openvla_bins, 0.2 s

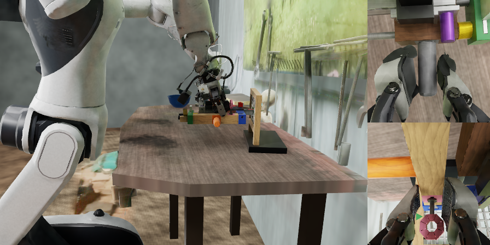R 129 -33 1050, 33 92 21, 10 -26 96, 26. L 88 -43 1161, -5 84 -54, -99 2 12, 21. Camera 336, 0 -97 -24

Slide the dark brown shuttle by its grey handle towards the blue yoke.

128 128 128 128 128 127 0 133 128 127 128 128 128 0
